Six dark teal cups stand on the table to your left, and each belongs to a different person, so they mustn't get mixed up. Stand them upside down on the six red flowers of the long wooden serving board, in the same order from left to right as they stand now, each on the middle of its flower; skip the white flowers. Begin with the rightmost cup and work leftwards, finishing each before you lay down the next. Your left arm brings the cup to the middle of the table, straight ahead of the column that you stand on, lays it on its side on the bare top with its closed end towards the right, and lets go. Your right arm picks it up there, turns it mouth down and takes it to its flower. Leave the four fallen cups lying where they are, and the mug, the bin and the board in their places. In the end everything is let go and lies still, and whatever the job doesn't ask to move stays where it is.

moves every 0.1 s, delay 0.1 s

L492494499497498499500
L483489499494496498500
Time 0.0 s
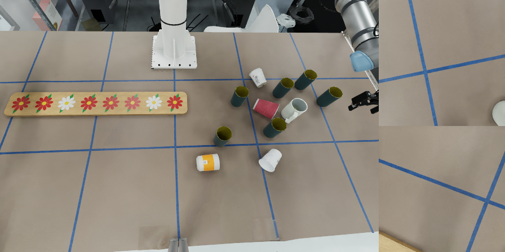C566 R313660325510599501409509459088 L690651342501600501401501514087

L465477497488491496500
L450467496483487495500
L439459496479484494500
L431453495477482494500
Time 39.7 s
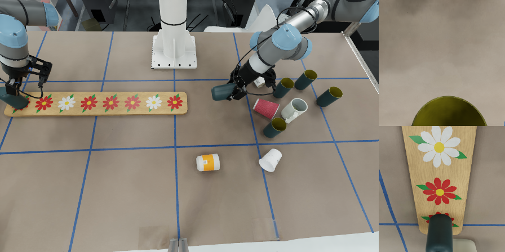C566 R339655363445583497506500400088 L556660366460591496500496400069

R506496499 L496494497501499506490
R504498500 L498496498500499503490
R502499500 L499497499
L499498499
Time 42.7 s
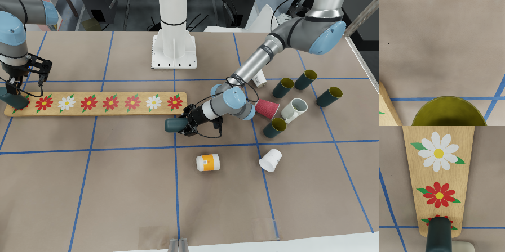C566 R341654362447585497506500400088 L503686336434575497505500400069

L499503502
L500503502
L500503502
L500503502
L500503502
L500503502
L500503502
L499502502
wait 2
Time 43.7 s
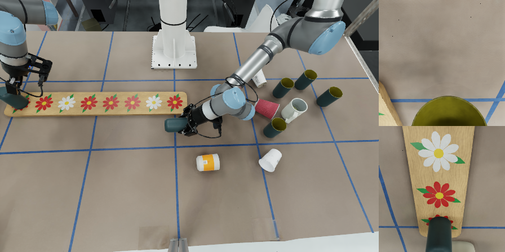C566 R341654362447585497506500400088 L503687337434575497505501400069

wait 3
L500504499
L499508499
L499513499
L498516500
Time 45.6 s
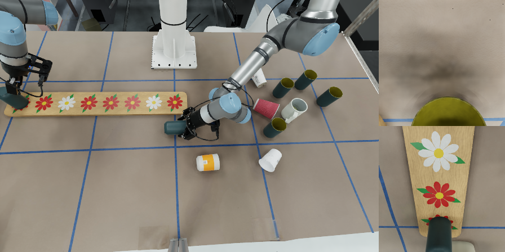C566 R341654362447585497506500400088 L502696337434575497505501400086

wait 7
L508492500
L515484501
L531468501501498498500
L546454500502497496500
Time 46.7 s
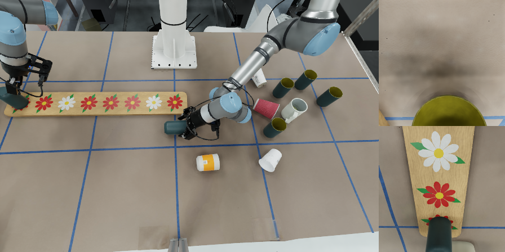C566 R341654362447585497506500400088 L503694337434575497505501400088

L555449498506494491500
L561449497509491485500
L562453496512488481500
L561457495514486478500
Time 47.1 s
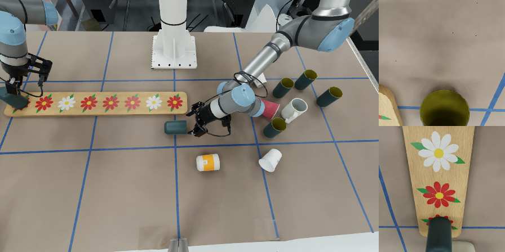C566 R341654362447585497506500400088 L514683337439580498509504401088

L560460495515485476500
L559462495516485476500
L558463496516485475500
L558463496516485475500
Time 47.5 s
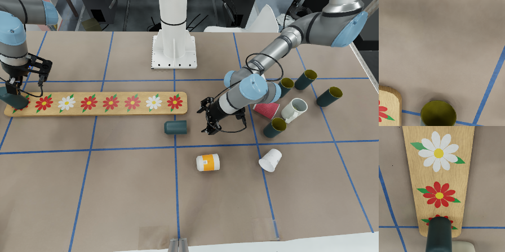C566 R341654362447585497506500400088 L528674335456590502523513403088

L558463496516485475500
L557463496516485475500
L556462496516485476500
L555462496516485476500
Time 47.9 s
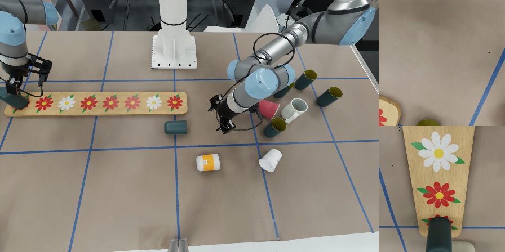C566 R341654362447585497506500400088 L542666334475596510538519409088

L550465496515486478500
L545468497513487480500
L536474497510490484500
L528479498508492488500
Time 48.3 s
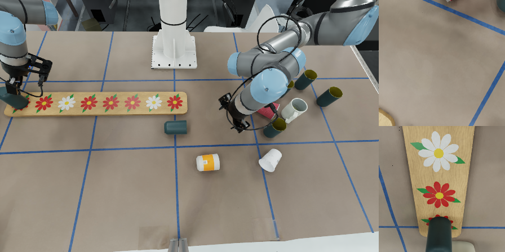C566 R341654362447585497506500400088 L554658333491597521552522417088

L519485498505495492500
L512491499503497495500
L507495499502498497500
L504497499
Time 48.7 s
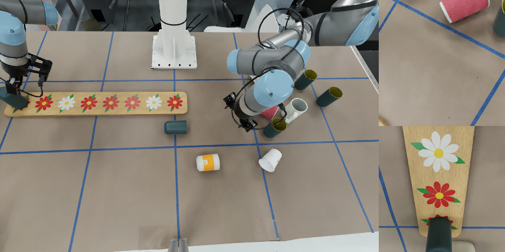C566 R341654362447585497506500400088 L559654333498597525558522421088

L503498499
L502498499
L502499499
L502499499
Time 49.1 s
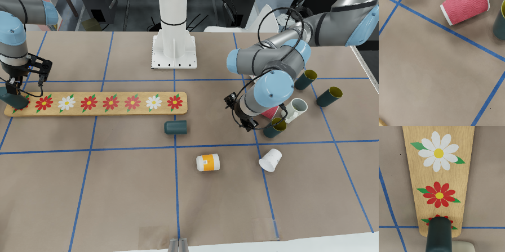C566 R341654362447585497506500400088 L559654333499597526558522422088

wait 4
R503502498500500499500
R512508491498500496500
R527518482497500493500
R545529471495500488500
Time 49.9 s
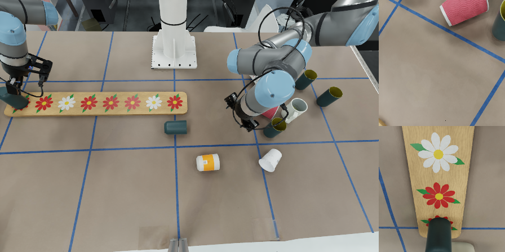C566 R342654362448585497506500400088 L560654333499597526559522422088

R566540461493500483500
R586548452492500478500
R606554446492500474500
R587542458494500479500
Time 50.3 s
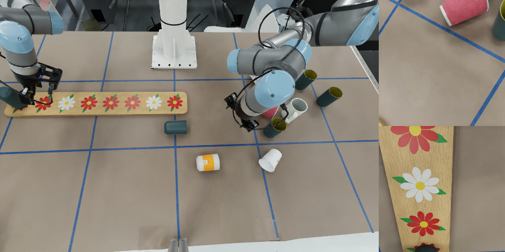C566 R356663353459591492505494400088 L560654333499597526558522422088

R600543457495500476500
R614543457496500473500
R593533466497500478500
R611534466497500474500
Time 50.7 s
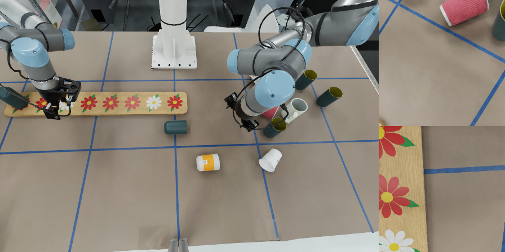C566 R380674342478597488503488401088 L560654333499597526559522422088

R625531468498499471500
R602524476499499476500
R618522478501499473500
R628517482502498471500
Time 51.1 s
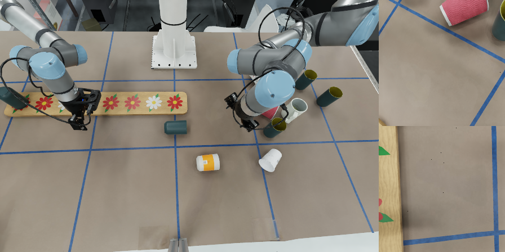C566 R410682334502599486500486401088 L560654333499597526559522422088

R603512487502498477500
R614508491504497474500
R619504497505497473500
R627499502507496472500
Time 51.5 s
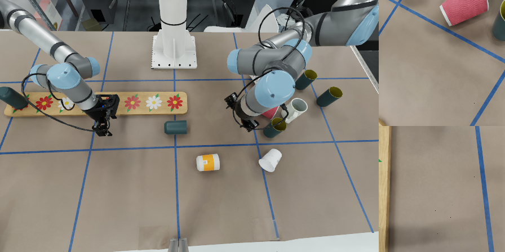C566 R434685331521597488499487401088 L560654333499597526559522422088

R629494508508495471500
R622490513508494473500
R609487516508494475500
R592486517508494479500
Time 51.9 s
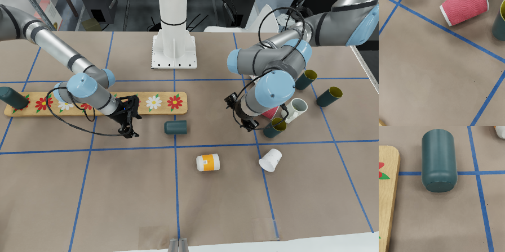C566 R464684332543590494500493400088 L560654333499597526559522422088

R573487516507494483500
R552490513505496488500
R534493509503497493500
R520496506502498496500
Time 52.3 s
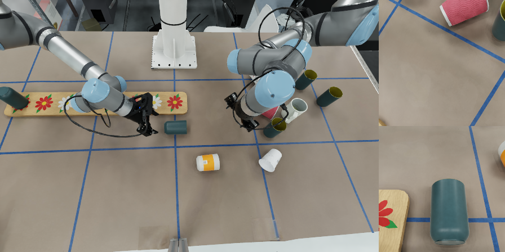C566 R482681336556583501504499400088 L560654333499597526559522422087

R511498504
R506499502
R503500502
R502500501
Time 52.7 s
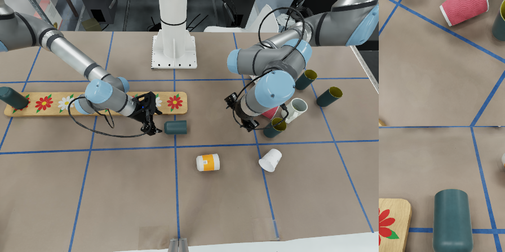C566 R485680337558581503505500400088 L560654333499597526559522422087

R502500501
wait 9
R503504499
R506509498
R509513498
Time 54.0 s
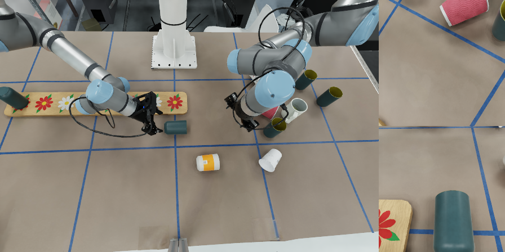C566 R486681337559581504506500400088 L560654333499597526559522422087

R511516497
R512517497
R512518498500501500500
R513518498
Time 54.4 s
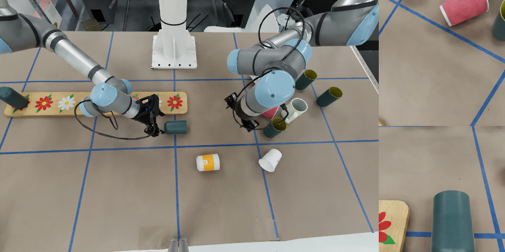C566 R489684336559581504506500400088 L560654333499597526559522422087

R513518499
R513518499
R513518500
R513518500
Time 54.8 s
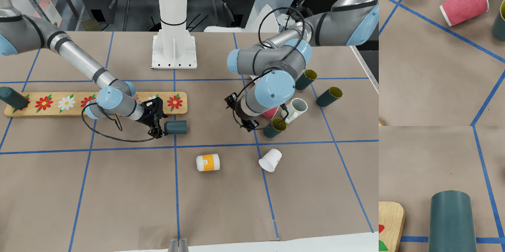C566 R492688336559581503505500400088 L560654333499597526559522422087

R513518500
R513518500
R513518500
R511515500
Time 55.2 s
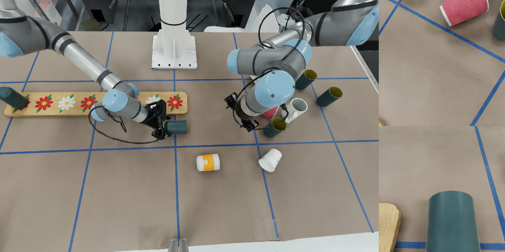C566 R495693336559581503505500400088 L560654333499597526559522422087

R509513500
R506509500500500500460
R504505500500500500460
R502503499500500500460
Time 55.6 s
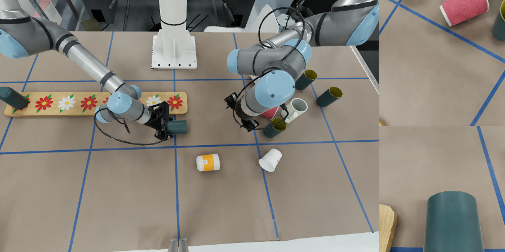C566 R497696336559581503505500400088 L560654333499597526559522422087

R501501499
R501501499499500500460
R500500499499500500460
R500500500499500500460
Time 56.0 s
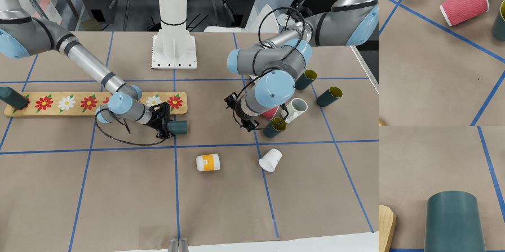C566 R498696336559581503505500400068 L560654333499597526559522422087

R500500500500500500460
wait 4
R497490500500501502490
R496480500500501503490
R480464502499500509490
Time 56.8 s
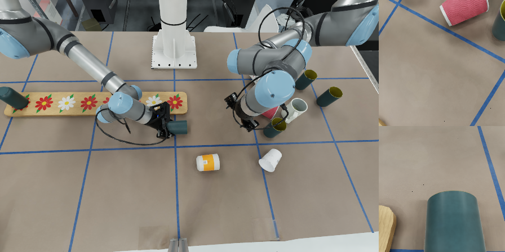C566 R498695337558581503505501400068 L560654333499597526559522422087

R464453505499500515490
R447447508498500521490
R434445511498500525490
R425445514498500527490
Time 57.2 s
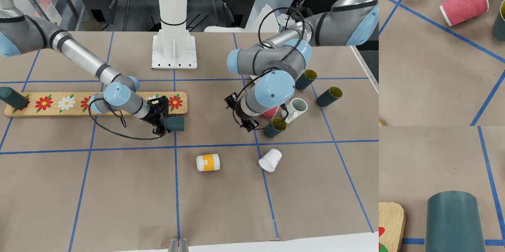C566 R490685338547588503505500400068 L560654333499597526559522422087

R439458511499500522490
R436459512499500522490
R434458512499500523490
R428455513499500526490
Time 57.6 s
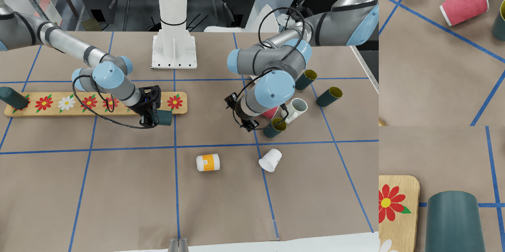C566 R476675340531595502505500400068 L560654333499597526559522422087

R423451514498500528490
R439461511499500522490
R437460512499500523490
R435459512499500523490
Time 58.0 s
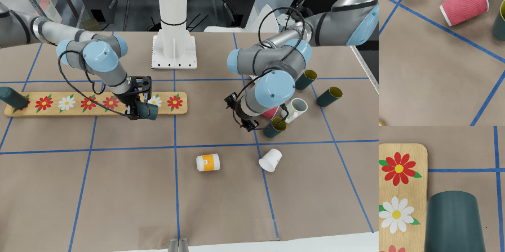C566 R460665343511599501505500400068 L560654333499597526559522422087

R430455513499500525490
R432456512499499525490
R437457511499499523490
R449465509499499519490
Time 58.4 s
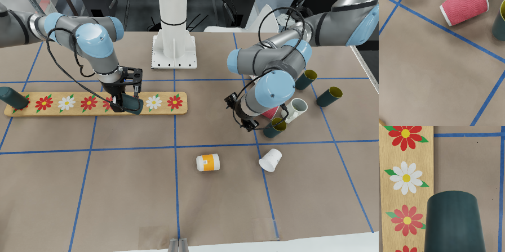C566 R445655346491600500505500400068 L560654333499597526559522422087

R460472507499499515490
R473481505499500510490
R483488503499500506490
R491493501499500503490
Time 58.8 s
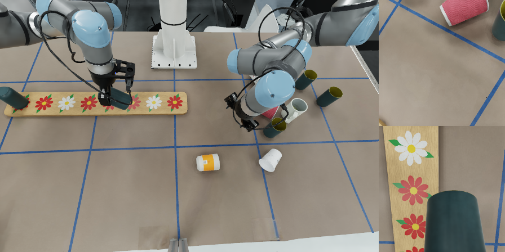C566 R434648348478597499505500400068 L560654333499597526559522422087

R495496500
R497497499
R498498499
R499498499
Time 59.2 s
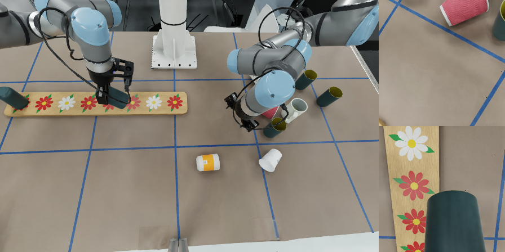C566 R433647348476597499505500400068 L560654333499597526559522422087

R499499499
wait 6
R491503500500500501490
R469516502500501506490
R436533506499502512490
R397549511499503520490
R409544512499502518490
R381549518499502523490
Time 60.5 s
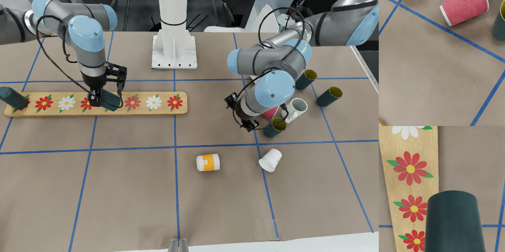C566 R420653349468595498504499400068 L560654333499597526559522422087

R356549525499502528490
R380538522499501523490
R357535529499501528490
R394522523500500520490
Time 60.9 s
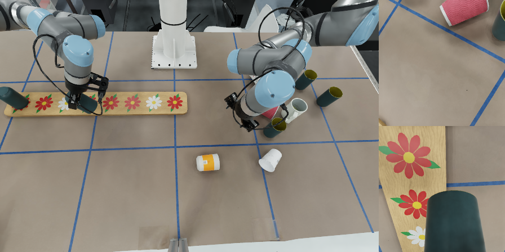C566 R390665353449586498502499400068 L560654333499597526559522422087

R375518529500499524490
R363510533500498527490
R389506528500498522490
R386499530500498523490
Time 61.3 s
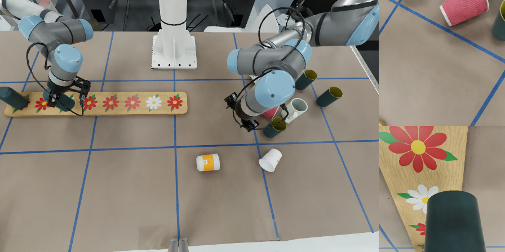C566 R360669359433574497503499400068 L560654333499597526559522422087

R398494528500498521490
R416493524500498517490
R440494517501498512490
R463496511501499507490
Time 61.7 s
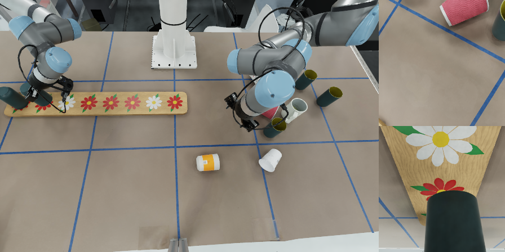C566 R335669365421562496505499400068 L560654333499597526559522422087

R480498506501499504490
R490499504
R496500502
R498500502
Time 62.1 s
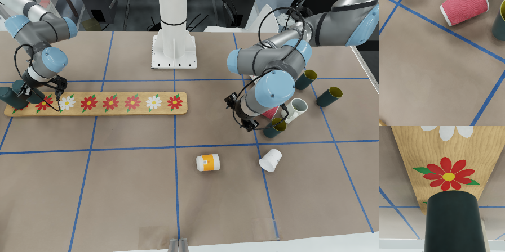C566 R329668367419558495506500400068 L560654333499597526559522422087

hold
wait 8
L504503498500499499500
L515511492502497495500
L532523484505493489500
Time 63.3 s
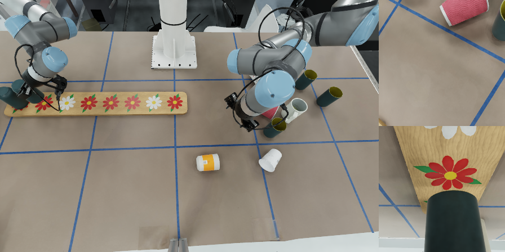C566 R328668368419558495506500400068 L560654333499597526559522422087

L553535478509488482500
L573542474513484476500
L590545476517481471500
L602542482520480467500
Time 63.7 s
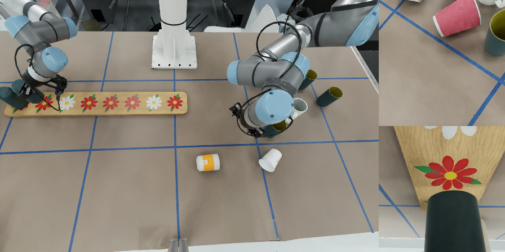C566 R328668368419558495506500400068 L570662329509594533567518429087

L607535490522479466500
L605524499523480467500
L596514506522481470500
L581506511519484475500
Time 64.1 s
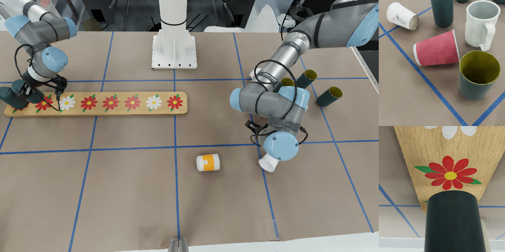C566 R328668368419558495506500400068 L595671325526582551582509444087

L560500511515488481500
L539498508510492488500
L523498505506495493500
L512498502503498496500
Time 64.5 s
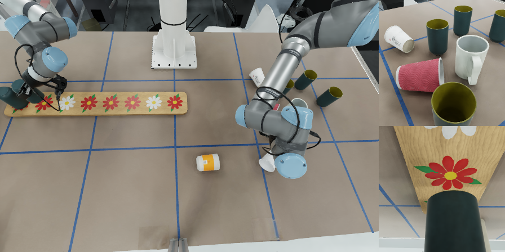C566 R328668368419558495506500400068 L610672328533569565589501454087

L507498500
L504498499
L503499499
L502499499
